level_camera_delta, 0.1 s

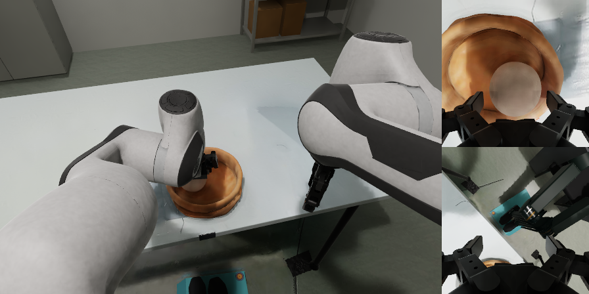R 194 511 336, -7 99 -11, -42 -12 -90, 85. L -82 649 498, -1 97 25, -100 0 -6, 85. Camera 756, 0 74 67, 100 0 0

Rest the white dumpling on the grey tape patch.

R500500500 L500509505500500501500
